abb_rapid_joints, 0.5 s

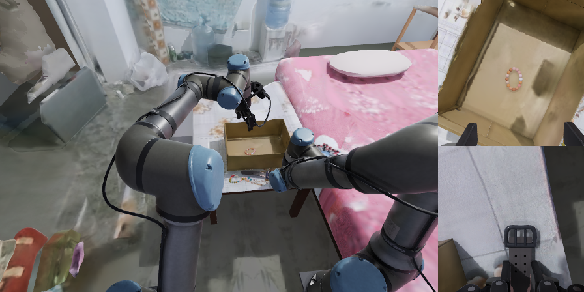R joints -70 -104 -131 -28 87 124, 479 -289 18, 11 -3 -99, -96 25 -11, 22. L joints -111 -122 -67 -74 85 45, 637 -110 226, 7 -16 -98, -92 -40 0, 87. Camera -109 42 909, 68 -3 -74, -8 -100 -3
T_ROB_R: MoveAbsJ [-69.8,-104.0,-131.1,-27.9,86.9,124.4], vmax, fine, tool0;
T_ROB_R: g_MoveTo 22.0;
T_ROB_L: MoveAbsJ [-110.8,-122.2,-67.4,-73.7,84.6,44.9], vmax, fine, tool0;
T_ROB_L: g_MoveTo 86.7;

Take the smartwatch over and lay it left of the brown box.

T_ROB_R: MoveAbsJ [-67.1,-99.6,-130.1,-33.0,86.6,125.7], vmax, fine, tool0;
T_ROB_R: g_MoveTo 0.0;
T_ROB_L: g_MoveTo 87.3;
